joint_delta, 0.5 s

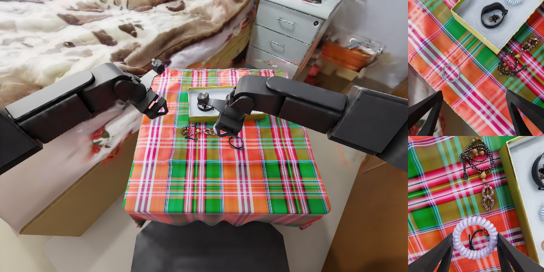R joints -51 25 76 -86 -55 15 69, 529 -35 90, 6 25 -97, 96 -28 -1, 53. L joints 44 -41 -60 90 56 -4 -58, 594 175 123, 34 -32 -88, -70 -71 -1, 82. Torso joints 159. Base. Camera 217 25 570, 50 0 -86, 0 -100 0

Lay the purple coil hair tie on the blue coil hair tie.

R435462499687477645453495 L500500500500500500500499 B500500500
